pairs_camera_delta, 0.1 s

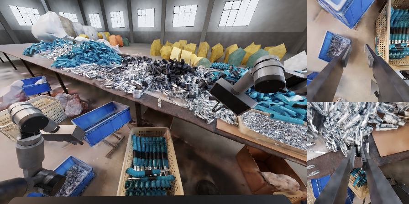R 337 43 565, 4 49 87, 58 70 -42, 11. L -402 221 552, -1 64 77, 100 0 1, 27. Base. Camera 441, 1 -83 -56

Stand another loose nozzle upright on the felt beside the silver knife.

R: position x=-41 y=-5 z=+20 rotation rx=-1.0 ry=-2.4 rz=+10.0 grip=-11 | L: position x=+0 y=+0 z=+0 rotation rx=+0.1 ry=+0.1 rz=+0.0 grip=+1 | base forward=+0 left=+0 turn_left=-0.1
